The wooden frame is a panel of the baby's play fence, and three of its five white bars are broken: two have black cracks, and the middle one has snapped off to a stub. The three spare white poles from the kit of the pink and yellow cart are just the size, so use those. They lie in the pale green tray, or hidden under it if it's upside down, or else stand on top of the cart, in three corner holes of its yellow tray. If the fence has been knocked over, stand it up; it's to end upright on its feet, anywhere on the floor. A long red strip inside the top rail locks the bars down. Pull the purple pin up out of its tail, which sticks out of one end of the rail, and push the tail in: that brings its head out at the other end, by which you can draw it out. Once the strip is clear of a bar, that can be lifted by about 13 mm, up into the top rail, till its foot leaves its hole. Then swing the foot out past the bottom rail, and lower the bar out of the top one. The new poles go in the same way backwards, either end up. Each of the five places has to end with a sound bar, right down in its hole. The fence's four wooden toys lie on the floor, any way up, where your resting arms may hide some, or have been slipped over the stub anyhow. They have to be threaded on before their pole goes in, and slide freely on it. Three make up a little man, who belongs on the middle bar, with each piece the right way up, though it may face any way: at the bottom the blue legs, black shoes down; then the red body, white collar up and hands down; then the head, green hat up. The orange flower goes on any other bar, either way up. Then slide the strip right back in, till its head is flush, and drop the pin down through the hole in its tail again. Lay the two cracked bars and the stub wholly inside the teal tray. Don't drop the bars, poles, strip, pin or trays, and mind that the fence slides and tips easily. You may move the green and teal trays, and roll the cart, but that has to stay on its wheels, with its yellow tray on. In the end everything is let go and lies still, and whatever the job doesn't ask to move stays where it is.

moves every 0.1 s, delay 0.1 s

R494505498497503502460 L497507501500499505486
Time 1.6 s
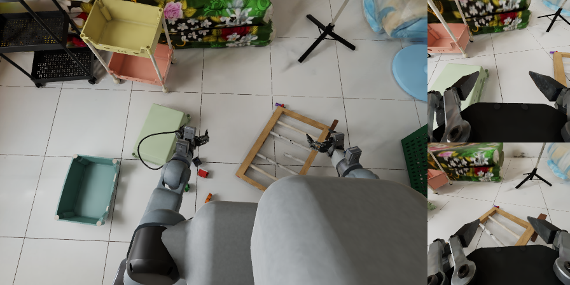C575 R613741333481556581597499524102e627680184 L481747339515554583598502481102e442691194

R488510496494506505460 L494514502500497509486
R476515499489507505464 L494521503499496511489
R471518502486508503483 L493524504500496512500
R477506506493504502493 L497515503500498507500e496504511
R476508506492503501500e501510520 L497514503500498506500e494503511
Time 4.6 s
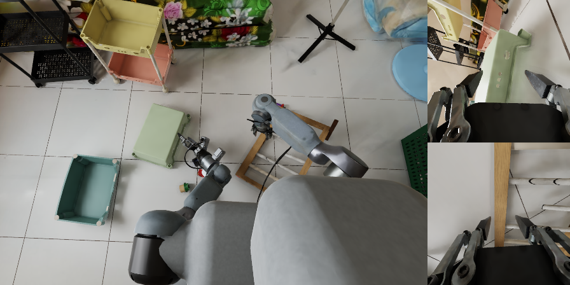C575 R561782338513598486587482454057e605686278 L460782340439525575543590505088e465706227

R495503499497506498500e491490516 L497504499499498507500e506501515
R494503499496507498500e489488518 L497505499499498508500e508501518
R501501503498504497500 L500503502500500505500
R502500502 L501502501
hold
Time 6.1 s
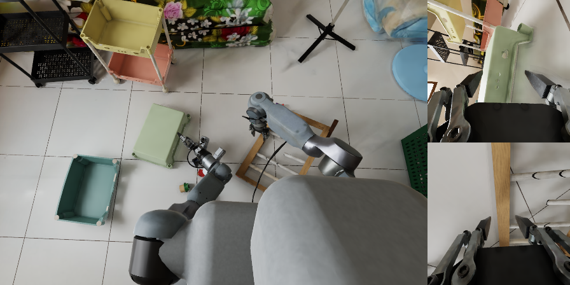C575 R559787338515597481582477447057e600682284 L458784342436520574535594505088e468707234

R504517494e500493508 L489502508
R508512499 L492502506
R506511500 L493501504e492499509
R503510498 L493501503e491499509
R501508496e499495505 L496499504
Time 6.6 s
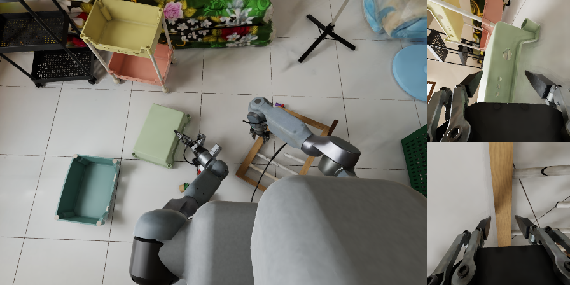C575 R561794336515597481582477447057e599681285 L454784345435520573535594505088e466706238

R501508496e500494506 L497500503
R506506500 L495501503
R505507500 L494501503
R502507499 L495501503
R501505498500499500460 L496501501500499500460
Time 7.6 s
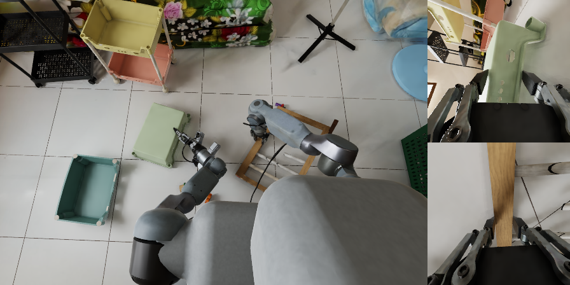C575 R562798336516597481582476448036e598680286 L452784348435520573534594505066e464706241

R499502498 L499502498
R499502498 L499501499
R499502498
R499502498 L500501499
R499502498 L500501499
R499502498 L499501499
R499502498 L499502498
R499502498 L500501499
R499502498 L500501499
R499502498 L499501499
R499502498 L499502498
R499502498 L500501499
R499502498 L500501499
R499502498 L499501499
R499502498 L499501498
R499502498 L500501499
R499502498 L500501499
R499502498 L499502499
R499502498 L499502499
R499502498 L499501499
R499502498 L500501499
R499502498 L500502499
R499502498 L500501499
R499502498 L500501499
R499502498 L499501499
R499496499501500502490 L500495499
R499491500502500503490 L500489499
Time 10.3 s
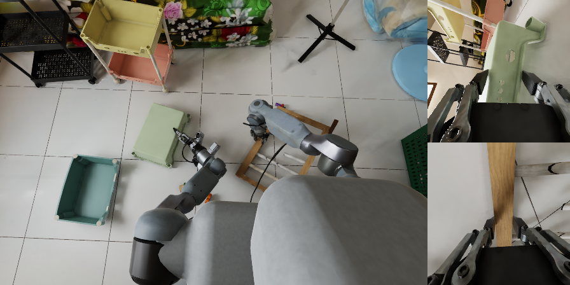C575 R562798336515597481582477447036e599680286 L452784348435519574534594505066e463706241

R498484500503500506490 L499484499
R498479500504500507490 L498482499
R497472500506500509490 L496483500
R496468500507499511490e546484490 L495483501
R495463501508499513490e547481487 L488489503
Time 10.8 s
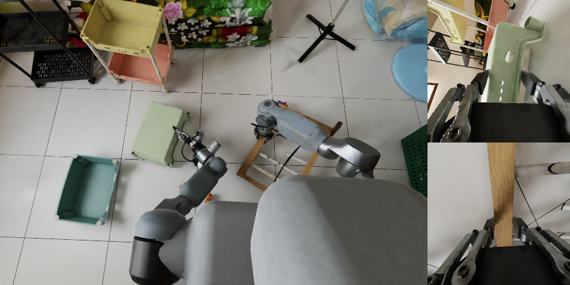C575 R563789335505599488583489446036e614677282 L452776348435520574535594505064e459705237

R493460502508499513490 L483494505
R490459504509499514490 L471497507
R491460504509499513490 L465498510
R494473502506499508490 L474497508
R491472504506499509490 L474497508
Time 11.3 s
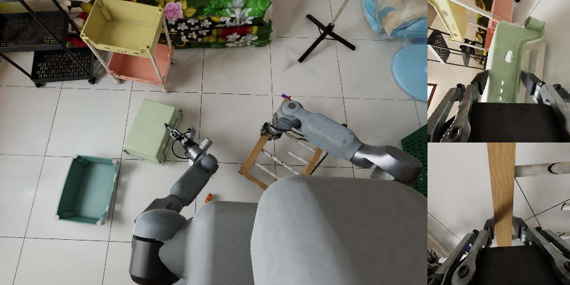C575 R563772336486599501583513446036e634670273 L441775351435520574535594505064e451704238

R491466505507499512490 L470499509e480493509
R493462508509500514490 L462497512e477492511
R489461508509499514490e521495473 L464496513
R487462508509499514490e517497474 L468499511
R487463509509500514490 L466499510
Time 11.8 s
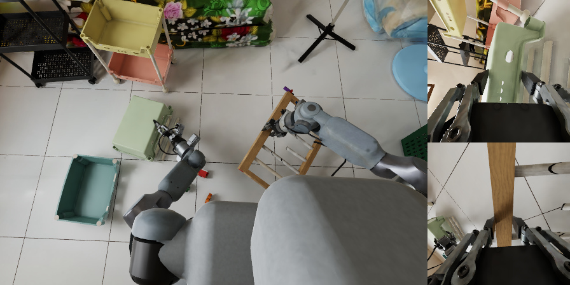C575 R560757338467594512579535449036e645665263 L427775356436520574535594505064e443701241

R488465510509500514490 L466498510
R488466510509500514490 L466497510
R488467511510502514490 L467497509
R488469511510503513490 L468497509
R487471511509504513490 L469498509
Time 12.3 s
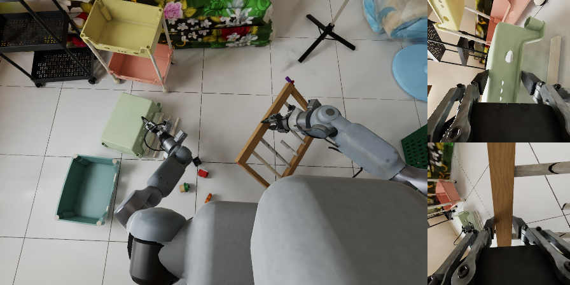C575 R557742343448581527567559455037e652662253 L412775360436520574535594505063e437698244

R487472511509505513490e504504480 L470498509
R487473511510506513490e503506479 L471498508
R487475511510507513490 L471497507
R487477511511508512490 L473497507
R487478511511509512490 L473497507
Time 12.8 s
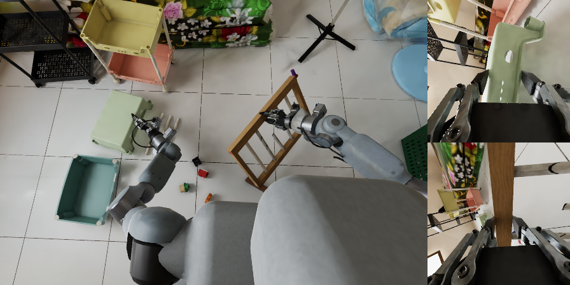C575 R553731349437563546548578459037e654663244 L400775364436520574535594505063e434695248

R487479510511510512490 L475498507
R487480511511511511490 L475499507
R485482510512511511490 L478501506
R484483510513511511490 L479501505
R485486510512511510490 L484506504
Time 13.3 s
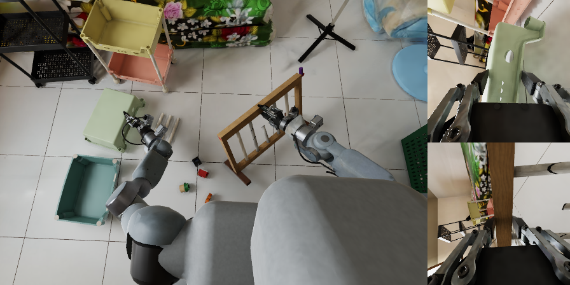C575 R549725354440540569526591469037e651669237 L389776368435520574535593505063e433694252

R487489512512512509490 L487510503
R490492512512512507490 L494514501
R490493511512512506490 L496514500
R490494511511512506490e468532491 L497514499
R490494511510512505490e465531492 L498517497
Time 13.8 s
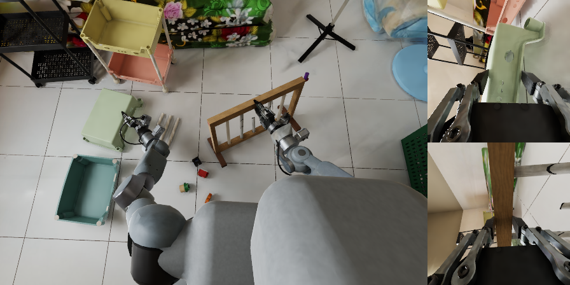C575 R544723359453519586510598484036e640682234 L386780370436518574534594506063e437694258

R492494512510512504490 L498514495
R494492513510512503490 L498511494
R494492512509512503490 L498509494
R494493510508511502490 L500508495
R496492507505506501490 L501508495
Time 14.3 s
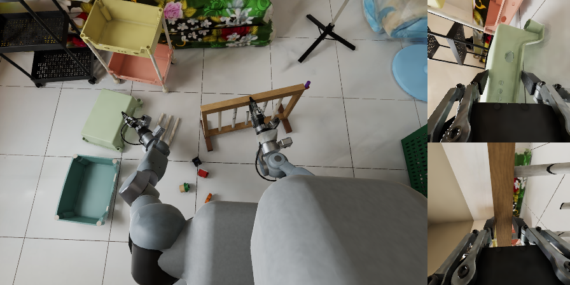C575 R541725364473505596503600495036e623695231 L385782370435517574533594506064e441695261

R497491507504505501490e475513490 L501508495
R497490508505507501490e468515487 L501508495
R499491506504506502490 L501508495
R500491506504506501490 L501508495
R500489508504507500490 L501508495
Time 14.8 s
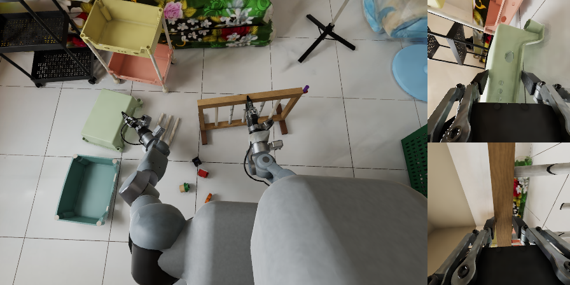C575 R539726365482502598502600498036e611701228 L385782370435517574533594506064e441695261

R497489507504506501490e473509492 L501508495
R497488506503505501490e474508490 L501508495
R501490504502504501490 L501508495
R502490504503503500490 L501508495
R502489504503501500490 L501508495
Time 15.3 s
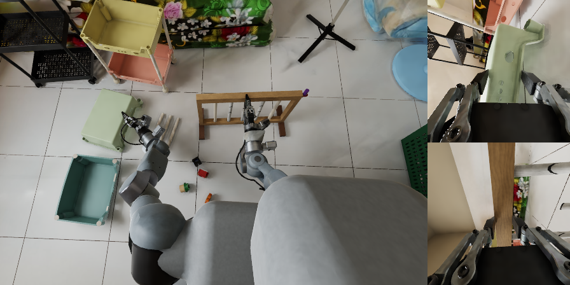C575 R538726367491501600501600499036e601704226 L385782370435518574533594506064e441695261

R501488503e495501496 L501508495
R501488503e495501496 L501508495
R501488502 L501508495
R501488502 L501508495
R500488502 L501508495
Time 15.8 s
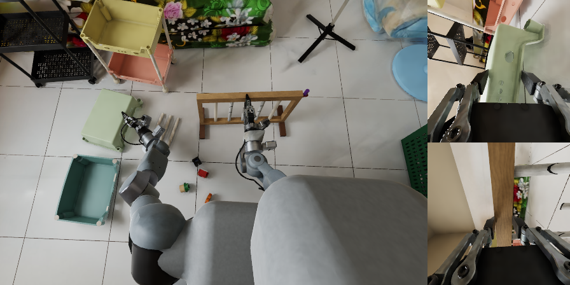C575 R538726367491501600502600499036e599705225 L385782370435518574533594506064e441695261

R500488502 L500508495
R499488502 L501508495
R499488502 L501508495
R500491500 L501508495499499498521
R500494499 L500508495499499498521
R500496498 L500505496499500499519
R500499498e492502493 L498498500500500501507
R501500498e491502492 L498498500
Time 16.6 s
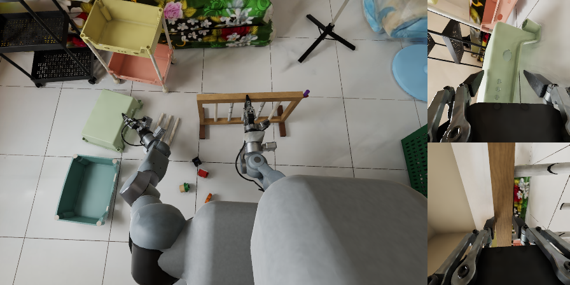C575 R538726366491500600502600501036e599705224 L386785369435520574535593505084e441695260

R501502497 L498498500
R501502499 L506496494
L513495487
R501501500500501500519 L516496483
R501501500500501500519 L515495484
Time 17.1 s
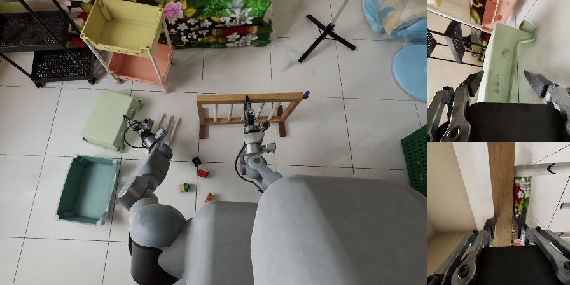C575 R538727366491498600501600502036e597705222 L389784365435520573534594505084e439696256

R501501500500500500517 L511491489
R502503500499500500506 L507488492
R502503500 L505476494
R502503500 L505466494
R502503499 L504473498
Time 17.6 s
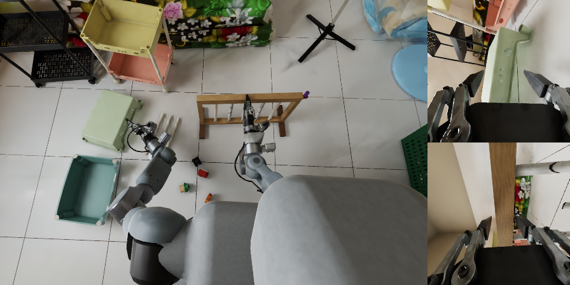C575 R538726366492498600501600502054e596705222 L394778359435520573534594505084e433695246

R503503490 L511475498502503500500
R504502480 L516471494502504500500
R502504480e499498479 L512475495502503501500
R500503483499499499500e498498481 L520481496504506501460
R503503485 L527482494505509502460
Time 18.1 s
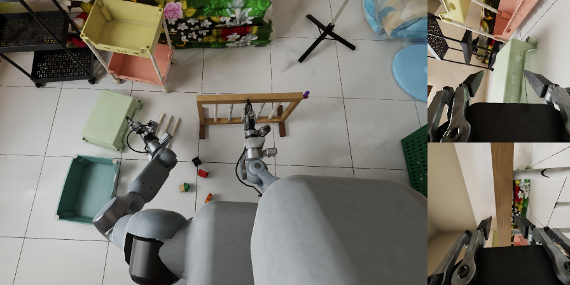C575 R538726360491498600502600502054e598705217 L400766357438518577534594506080e425691238

R503502485500499499500 L530483492505510502461
R506503488501498496486 L532483492505511503479
R508503491501496493486 L532482491506511504491
R508502492501495492490 L532483489506511504500
R505502494500497495500e506497491 L521489493503507502500
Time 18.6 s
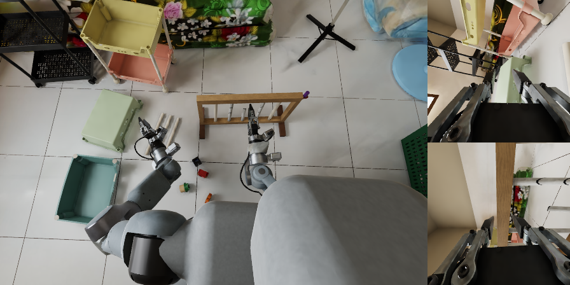C575 R541726355488497599508600504042e602703213 L415758353452507588531595509036e421688232

R505502495501496494500e505497491 L521489494503506504500
R510502496501495492500 L527483494505508507500
R516502498502495490500 L533484490504510507500
R510501498501497493500 L521490493502506504500
R509499499501496493500 L520489496502505505500
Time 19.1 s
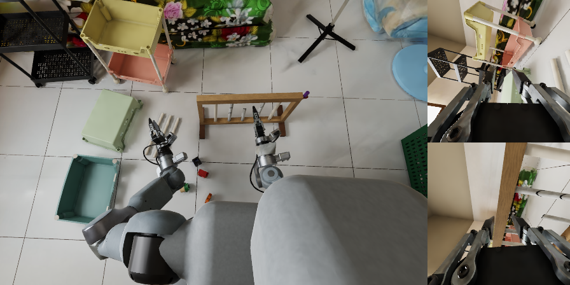C575 R545726353480497598521597508041e610700211 L428752350465499593525596511036e419687229

R510498498502495491500e515493496 L527484497502507507500
R514499498502494489500e518491496 L534483495502508507500
R511501497501497494500 L522487497502505505500e500500494
R513500497501497493500 L523488498501505505500e501500494
R512500496501495491500 L527486499500505506500
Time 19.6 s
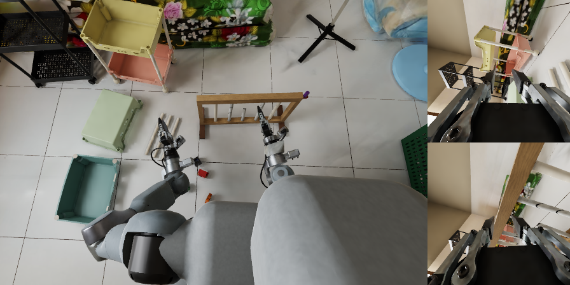C575 R550724353472496596534593513041e617697210 L440746348475493597517598511036e419686228

R516500496501494489500 L534482500500507505500
R510498498501496493500 L523487500500505503500
R511497499502496493500 L522486502500505503500
R512497497502495491500 L528484502499506505500
R518497498502495489500 L534480503499507505500e498498500
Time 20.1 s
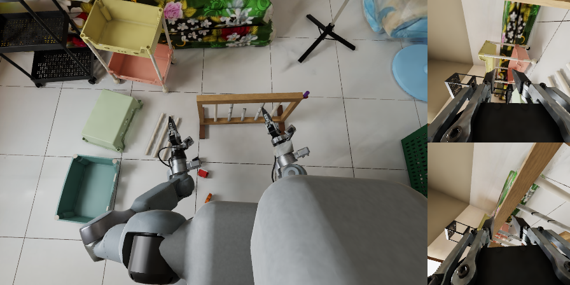C575 R555724351463499593546587519041e627692211 L453740348484494599510599508036e417685228

R511497499501496493500 L524485502500505503500e501500496
R512497499501496493500 L521486501500503502500
R514496497502495491500 L528485501499505504500
R519495498502495490500 L535480503499507504500
R512497499501497493500 L519487501499503502500
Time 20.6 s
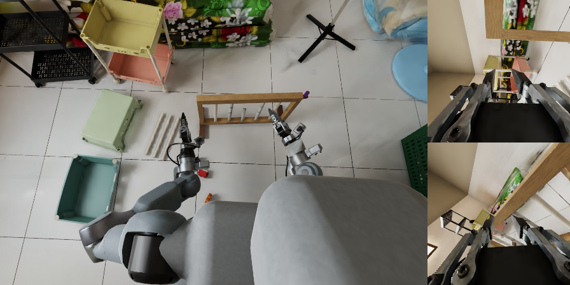C575 R562722350456503590557578526041e637684212 L469733349496495600503600505036e418685227

R516496499502495490500 L516488501499502501500e513507479
R522494497502492486500 L525485502499504503500e514508481
R531492500503492483500 L518487501
R529491500504492483500e523471503 L504493500
R529492500503491483500e521472503 L498498501e509503486
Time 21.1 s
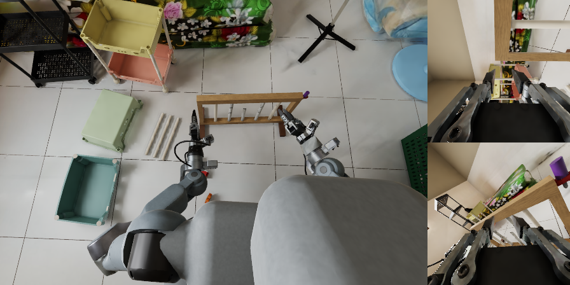C575 R572719349447510584569562536041e649672214 L479728350501498600500600502036e424689218

R530493501503492484500 L499498500e513505482
R531494503503492484500 L496500499
R531495504503492483500 L497499500
R533496507504492482500 L499498501e512503486
R532496508503492483500 L500498500e516505482
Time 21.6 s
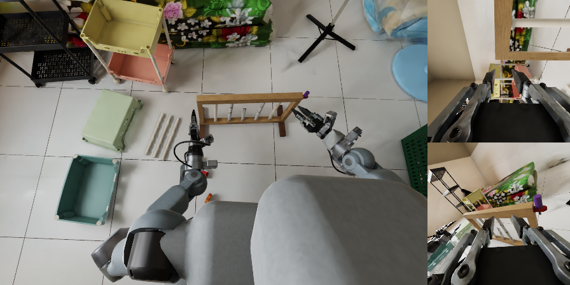C575 R585716349438523576577538551041e658659217 L479728350501497600500600503036e428690213

R533498511503492483500 L496500499
R531498513504492484500 L497498500
R522499510502496490500 L499498501e513503486
R518502508501497492500 L500498500e518504483
R515504507501496491500 L496500499
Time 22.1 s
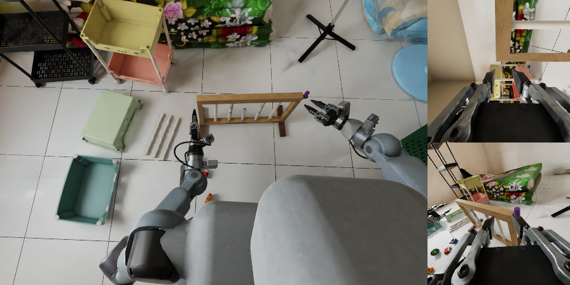C575 R596715353436534569576516563041e661652221 L480728350502497600500600503036e434692208

R518502510502497492500 L496499500
R515501508502497493500 L499498501e514502489
R510503504500499496500 Le518503486
R508503503500499497500 L497500499
R508504503500498496500 L497499500
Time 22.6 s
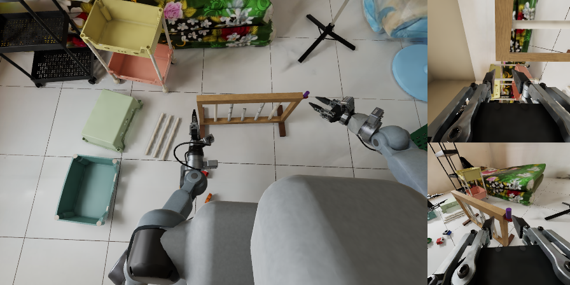C575 R601715356436539566573506568041e662651224 L479728350501497600500600503036e440694202

R509503506501499496500 Le511501492
R508502505501499496500 Le513502490
R508503504500498496500 L497500499
R507502503 L498499500
R504502502
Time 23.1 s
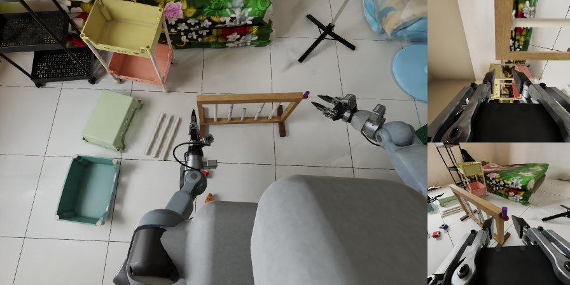C575 R604715358436543564571500571041e661652226 L479728350501497600500600503036e444694200

R502503500 Le504500497
R502503500 Le504500497
R502503500
R502503499
R502503499
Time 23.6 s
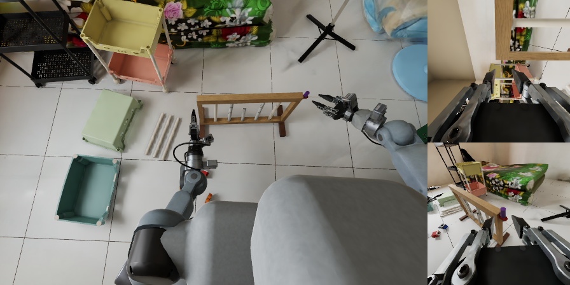C575 R605715358436543564571499571041e661652226 L479728350501497600500600503036e445695199

R501503500
R501503500
R501502500
R502502500
R502502500
R501501499
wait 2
R496504505
R491507510
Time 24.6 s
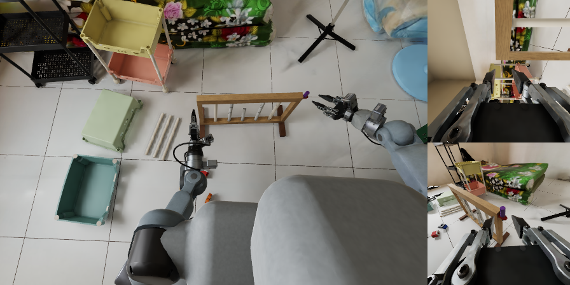C575 R605716359437543564571500570041e661653226 L479728350501497600500600503036e445695199

R488508513
R491506512
R494505510
R497504507
R497504505
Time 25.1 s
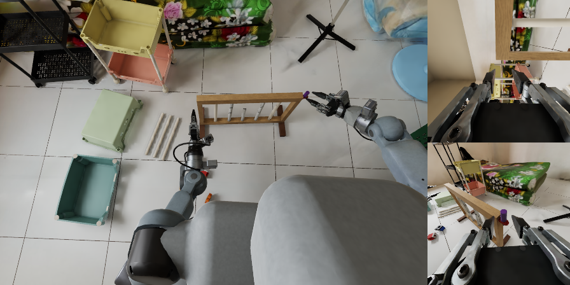C575 R600719363436543564571500571041e658658230 L479728350501497600500600503036e445695199

R497503505
R496503505
R496504506
R496504506
R498503504
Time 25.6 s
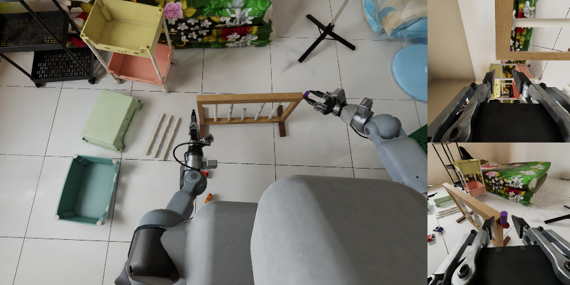C575 R598720366436543564571500571041e657661232 L479728350501497600500600503036e445695199

R500502502500500500460
R501501501500500500460
R500501500500500500471
R500500500500500500485
R500500500500500500485
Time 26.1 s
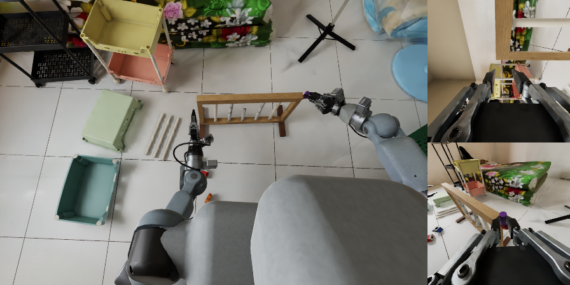C575 R598721366436543564571500571016e657661233 L479728350501497600500600503036e445695199

R500500500500500500485
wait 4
R500490500
R500480500
R501476501
R500479502
R503486501
R505490501
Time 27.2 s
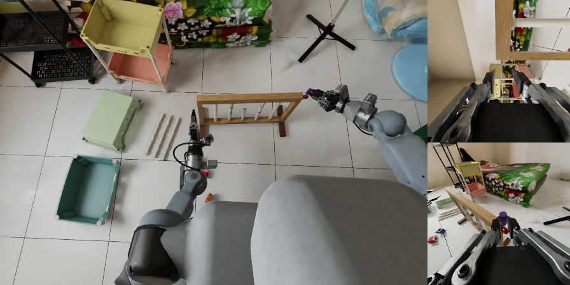C575 R598714366436544564571500571016e658658232 L479728350501497600500600503036e445695199

R513495501
R520497502
R523502503
R520504503
R512513501
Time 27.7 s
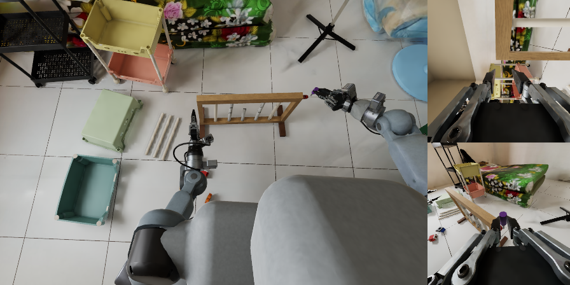C575 R604713366436543564570500571016e659657232 L479728350501497600500600503036e445695199

R506519501
R501528500
R501530500
R501521499
R500512500
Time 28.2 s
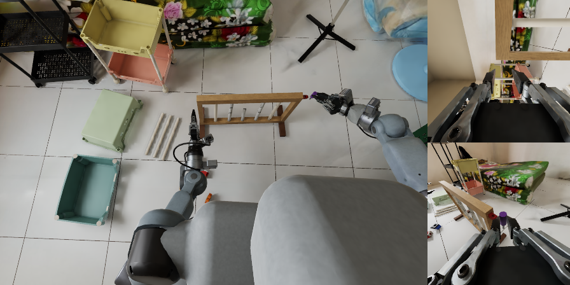C575 R606723367436543564571500571016e657661233 L479728350501497600500600503036e445695199

R498509500
R493508500
R491504500e496507498
R488502499
R487500499
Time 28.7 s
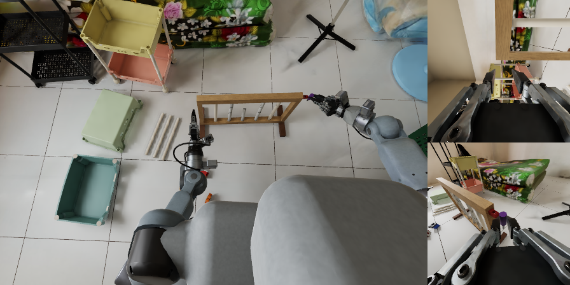C575 R604727367437544564571500570016e655664234 L479728350501497600500600503036e445695199

R489499499
R493500499
R493500499
R492501499
R490501498
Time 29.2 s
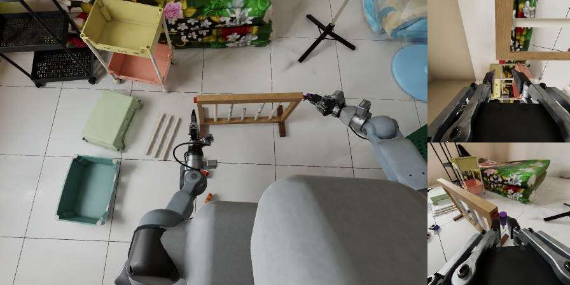C575 R601726367437543564571499570016e655665234 L479728350501497600500600503036e445695199

R491501498
R494501498
R496501498
R497502498
R498502498
